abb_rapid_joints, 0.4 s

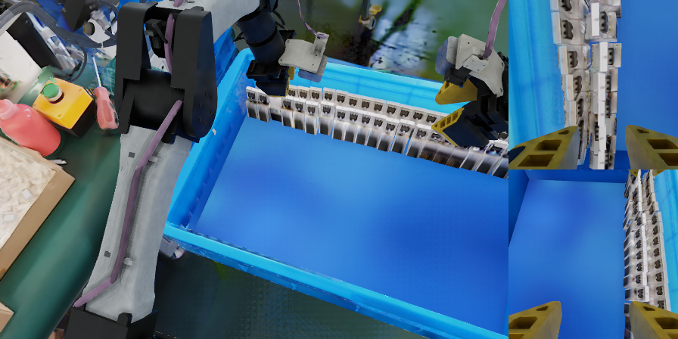R joints 4 127 95 -54 -45 -84, 422 -85 251, 0 71 -71, 100 -1 -1, 46. L joints -2 158 134 -63 14 92, 525 178 136, 5 -24 -97, -100 5 -6, 31. Camera 56 14 745, 40 25 -88, 28 -95 -14
T_ROB_R: MoveAbsJ [3.7,127.4,94.9,-54.0,-44.9,-84.1], vmax, fine, tool0;
T_ROB_R: g_MoveTo 45.6;
T_ROB_L: MoveAbsJ [-1.6,157.7,134.0,-63.1,13.8,91.8], vmax, fine, tool0;
T_ROB_L: g_MoveTo 31.5;

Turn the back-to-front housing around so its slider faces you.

T_ROB_R: g_MoveTo 45.9;
T_ROB_L: MoveAbsJ [-0.5,157.1,132.8,-61.2,7.9,93.5], vmax, fine, tool0;
